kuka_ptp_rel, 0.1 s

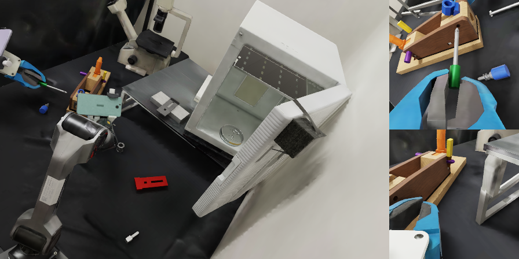R joints 17 116 -56 -47 -45 163, 495 22 61, 66 67 -32, 72 -70 1, 0. L joints 27 77 -44 -64 54 -84, 384 207 101, 66 -53 -54, -75 -39 -53, 13. Camera -174 -509 867, 74 13 -66, 47 -80 37

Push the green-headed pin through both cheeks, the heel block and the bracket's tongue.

R: PTP_REL {A1 -0.01, A2 -0.02, A3 0.10, A4 0.08, A5 -0.09, A6 -0.14}
L: PTP_REL {A1 -0.13, A2 0.17, A3 0.24, A4 -0.27, A5 -0.24, A6 0.37}
L: GRIP(0.0)
